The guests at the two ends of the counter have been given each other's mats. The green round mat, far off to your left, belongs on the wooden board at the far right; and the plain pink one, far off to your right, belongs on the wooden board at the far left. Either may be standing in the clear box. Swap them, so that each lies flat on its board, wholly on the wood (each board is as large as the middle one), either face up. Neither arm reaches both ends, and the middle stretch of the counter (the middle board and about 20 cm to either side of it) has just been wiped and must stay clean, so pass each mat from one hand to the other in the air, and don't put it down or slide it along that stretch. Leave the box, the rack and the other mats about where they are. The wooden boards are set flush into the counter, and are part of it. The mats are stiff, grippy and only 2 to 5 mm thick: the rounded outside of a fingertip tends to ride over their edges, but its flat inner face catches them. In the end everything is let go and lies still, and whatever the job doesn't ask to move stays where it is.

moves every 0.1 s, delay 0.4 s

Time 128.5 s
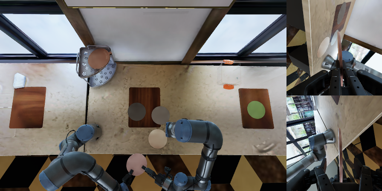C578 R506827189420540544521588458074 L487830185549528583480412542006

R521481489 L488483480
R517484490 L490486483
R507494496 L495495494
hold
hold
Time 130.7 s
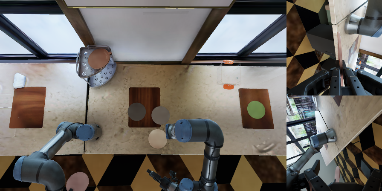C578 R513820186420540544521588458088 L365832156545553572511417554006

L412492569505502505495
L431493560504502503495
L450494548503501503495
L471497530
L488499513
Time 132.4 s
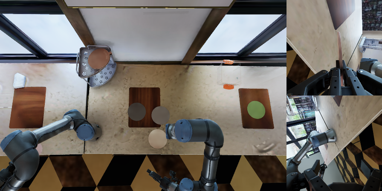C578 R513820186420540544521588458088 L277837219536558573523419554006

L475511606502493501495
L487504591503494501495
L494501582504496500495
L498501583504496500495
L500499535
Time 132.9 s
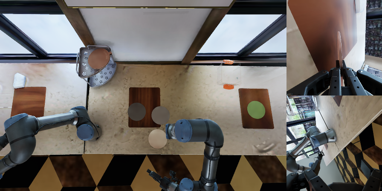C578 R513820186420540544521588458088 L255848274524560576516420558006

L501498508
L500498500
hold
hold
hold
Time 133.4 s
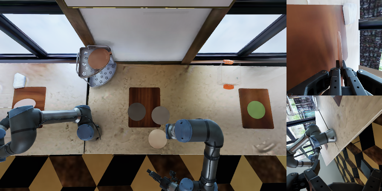C578 R513820186420540544521588458088 L253848297520557580513418556006

L500504500
L500510500
L499514498500500500514
L499515495500500499509
L499516494500500499525
L499516494500500500515
L499517495500500500528
L499517495500500500517
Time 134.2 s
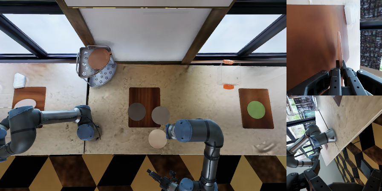C578 R513820186420540544521588458088 L253852297520557579514418556016

L499514497500500499514
L499514497500500500508
L500515496500500500506
L500512496500500500506
L499507492
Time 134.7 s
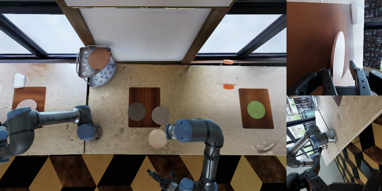C578 R513820186420540544521588458088 L252858294519558579514418556045

L497503488
L495502484
L495501484
L495501484
L497502487
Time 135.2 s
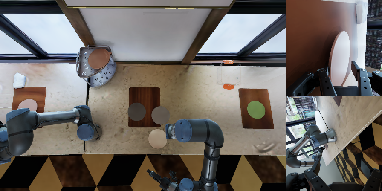C578 R513820186420540544521588458088 L252862292520558579514418556051

L496494484
L494486479
L490470467500500500510
L489460461500500500510
L488453456500500500537
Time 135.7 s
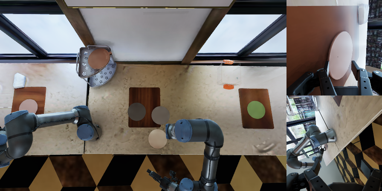C578 R513820186420540544521588458088 L250861285520557579514418556051

L488454457500500500529
L492471472500500501527
L496488488500500501515
hold
hold
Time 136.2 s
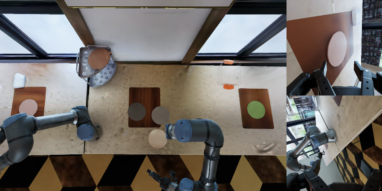C578 R513820186420540544521588458088 L246844268520557580513418556074

hold
hold
hold
hold
hold
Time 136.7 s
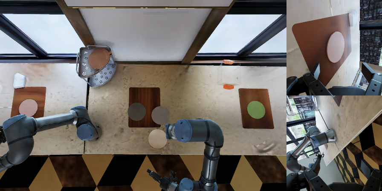C578 R513820186420540544521588458088 L245841265520557580514418556088

hold
hold
hold
hold
hold
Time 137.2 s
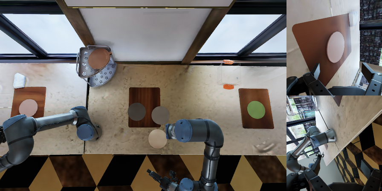C578 R513820186420540544521588458088 L245841265520557580514418556088

hold
hold
hold
hold
hold
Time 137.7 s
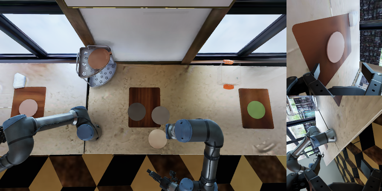C578 R513820186420540544521588458088 L245841265520557580514418556088

done
